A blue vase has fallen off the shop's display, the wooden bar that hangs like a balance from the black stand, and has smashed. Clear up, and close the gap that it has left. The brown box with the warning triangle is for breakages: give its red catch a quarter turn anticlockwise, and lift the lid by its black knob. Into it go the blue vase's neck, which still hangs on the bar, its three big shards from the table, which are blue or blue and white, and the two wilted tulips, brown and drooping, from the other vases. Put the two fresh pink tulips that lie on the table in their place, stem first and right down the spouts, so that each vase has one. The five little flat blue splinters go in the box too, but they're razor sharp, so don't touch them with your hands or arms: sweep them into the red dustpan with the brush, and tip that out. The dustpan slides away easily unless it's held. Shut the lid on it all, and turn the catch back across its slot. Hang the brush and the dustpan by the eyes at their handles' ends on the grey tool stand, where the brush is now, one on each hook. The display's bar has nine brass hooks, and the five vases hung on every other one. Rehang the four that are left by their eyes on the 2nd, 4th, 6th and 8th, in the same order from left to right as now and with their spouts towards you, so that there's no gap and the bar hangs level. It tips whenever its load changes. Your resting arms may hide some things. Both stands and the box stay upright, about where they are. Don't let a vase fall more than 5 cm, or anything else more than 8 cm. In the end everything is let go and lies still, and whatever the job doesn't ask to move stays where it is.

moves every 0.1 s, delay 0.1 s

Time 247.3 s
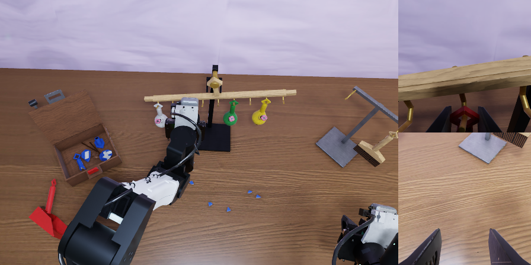C561 R592669286517562577598500478037 L499668366508513599600501492024

L487487498
L488488498
L493488495
L497488493500500500500
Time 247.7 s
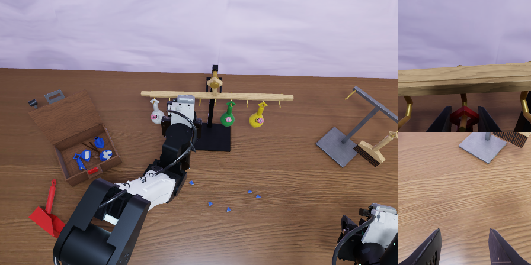C561 R592669286517562577598500478037 L497667366508513599600501492024

L498489493
L498489493
L498489494
L498489494
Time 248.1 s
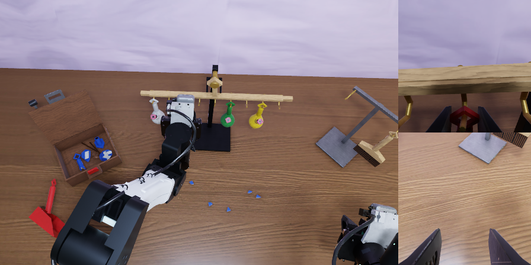C561 R592669286517562577598500478037 L496667366508515599600501492024

L498489494
L498489494
L499490495
L499492497
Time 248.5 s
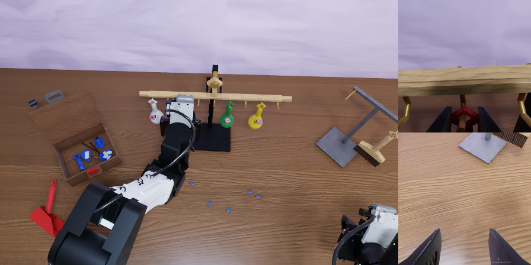C561 R592669286517562577598500478037 L496665365508514599600501492024

L500496498
hold
hold
L501498500
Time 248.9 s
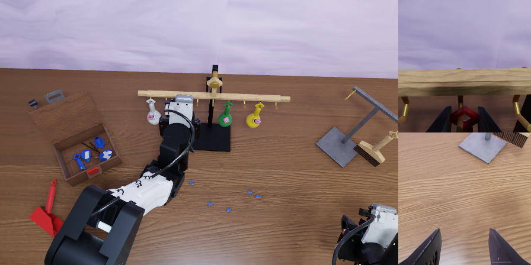C561 R592669286517562577598500478037 L496665365508514599600501492024

L501498500
L501498500
L500498500
L500498500
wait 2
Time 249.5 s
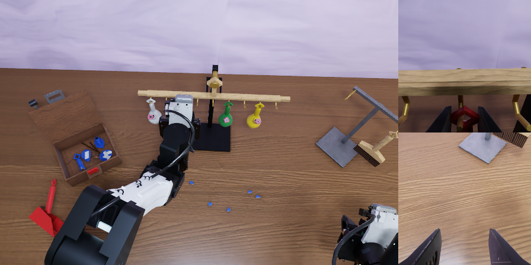C561 R592669286517562577598500478037 L496664365508514599600501492024

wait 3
L497499500
L495498499
L497497496
L498496495
